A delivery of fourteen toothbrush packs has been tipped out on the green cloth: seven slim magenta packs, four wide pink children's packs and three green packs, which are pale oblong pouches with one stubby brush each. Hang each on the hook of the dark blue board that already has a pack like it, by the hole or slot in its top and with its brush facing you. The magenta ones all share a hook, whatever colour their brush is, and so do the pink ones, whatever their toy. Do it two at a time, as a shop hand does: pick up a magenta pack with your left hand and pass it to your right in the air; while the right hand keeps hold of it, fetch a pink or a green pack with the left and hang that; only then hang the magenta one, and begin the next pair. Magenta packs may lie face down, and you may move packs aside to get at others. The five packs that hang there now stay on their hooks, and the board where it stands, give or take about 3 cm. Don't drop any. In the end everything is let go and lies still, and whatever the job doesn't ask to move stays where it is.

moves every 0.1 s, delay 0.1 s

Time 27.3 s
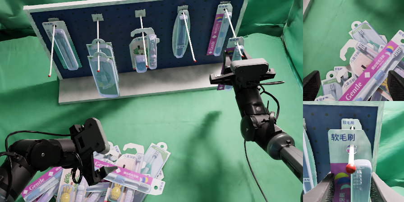C561 R551663380489507599599499511040 L469683314552581526534508406083

L498507475489515508500
L499504481492512506500
L500502487495508503500
L501501491496505502500
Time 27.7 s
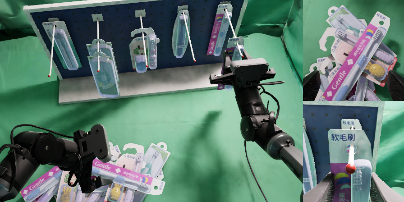C561 R551663380489506599599498511040 L468685309548587513524502403083

L501501493497504501500
L502501494497503501500
L502501494497504501500
L502501494497503501500
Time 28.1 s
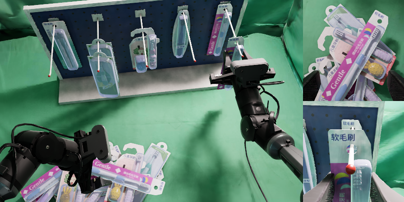C561 R551663380489506599599498511040 L468685309548587512522501403083

L501500495498503500500
L501500497
hold
hold
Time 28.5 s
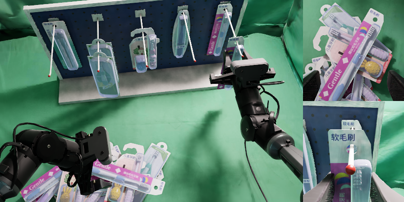C561 R551663380489506599599498511040 L468685307548587509520500402083

hold
R500500499500500500530 L496506504502507503488
R500500499500500500530 L491512509504515507488
R501500487500500500520 L484521514506525511487
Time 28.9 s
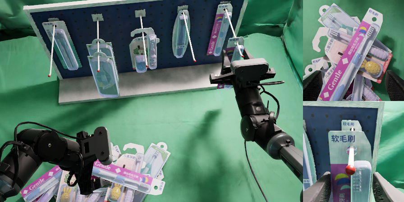C561 R551663380489506599599498511065 L468686308547588507513501401072

R502501474 L478527518507531514492
R500501468497498502500 L479534516503531514500
R498499468495497506500 L482539514499529513500
R490505472487494512500 L488538508497520510500
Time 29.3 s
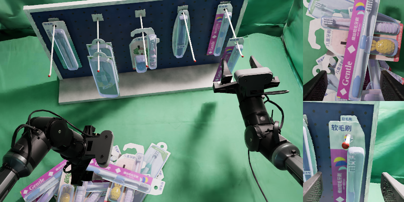C561 R554664372489508599599500511068 L463697313535594496479503402065

R482514474478491517500 L491534505497513506500
R475522475471491520500 L494527503499506503500
R471526474468493521500 L495523502
R468524473467497521500 L496516501
